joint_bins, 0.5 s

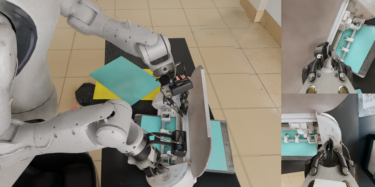R joints -96 -91 102 -123 -90 6 76, 363 -332 102, 51 -15 -85, -28 -96 0, 0. L joints 40 -88 -35 -66 77 -35 -30, 482 -144 128, 28 -69 -67, -95 -12 -28, 0. Camera 220 -718 808, 14 71 -69, 98 -19 0

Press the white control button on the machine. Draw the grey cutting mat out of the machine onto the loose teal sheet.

130 128 128 134 128 128 124 0 128 126 130 134 131 129 134 0
